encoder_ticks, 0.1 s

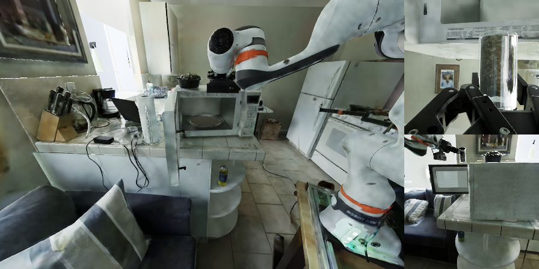R joints 28 -4 -19 -109 -74 105 100, 616 -134 689, 33 -88 -35, 94 35 -1, 43. Camera 323 584 727, 45 -79 -42, -87 -50 1
2370,2008,1834,806,1203,3238,3187,43

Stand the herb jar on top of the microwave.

2325,2043,1791,895,1219,3303,3105,3
